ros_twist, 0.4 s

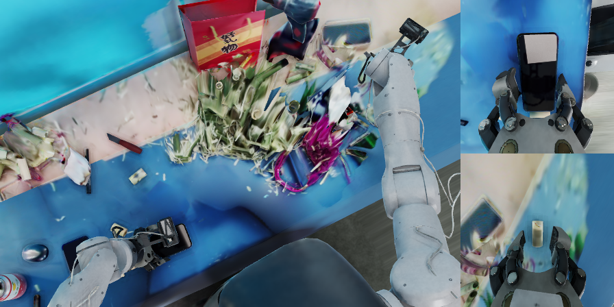R 489 -660 48, 26 -56 -79, -91 -42 0, 52. L 325 180 33, -3 -47 -88, -100 9 -1, 74. Camera 210 28 1276, 20 -10 -97, -46 -89 0

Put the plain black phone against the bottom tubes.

right_twist: {linear: {x: 0.000, y: 0.000, z: 0.000}, angular: {x: 0.00, y: 0.00, z: 0.00}}
right_gripper: {position: 0.052}
left_twist: {linear: {x: 0.000, y: 0.013, z: -0.035}, angular: {x: 0.00, y: 0.00, z: 0.00}}
left_gripper: {position: 0.058}
